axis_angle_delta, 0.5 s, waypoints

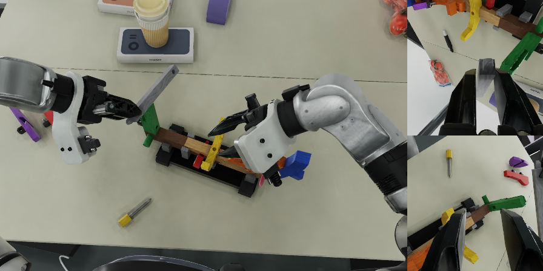R 264 -13 214, -18 77 -61, 58 58 56, 29. L 293 130 210, 25 -62 -74, 11 78 -61, 14. Camera 62 -18 683, 41 6 -91, 14 -99 0

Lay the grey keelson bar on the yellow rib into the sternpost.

right position: 0.0 0.0 0.0; rotation: 0.09 0.84 -0.53 0.1; gripper: 3.0
left position: -4.1 -4.7 -0.6; rotation: -0.67 0.06 -0.74 15.5; gripper: 0.0
